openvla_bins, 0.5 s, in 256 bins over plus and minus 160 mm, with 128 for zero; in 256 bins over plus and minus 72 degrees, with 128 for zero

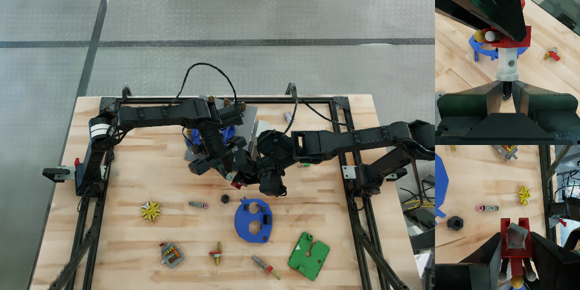R 64 104 868, -73 47 49, -68 -41 -61, 24. L 30 92 911, 36 87 34, -77 48 -43, 10. Camera 1023, -1 -43 -90

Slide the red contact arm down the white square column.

123 126 134 128 128 128 0 128 129 128 128 128 128 0
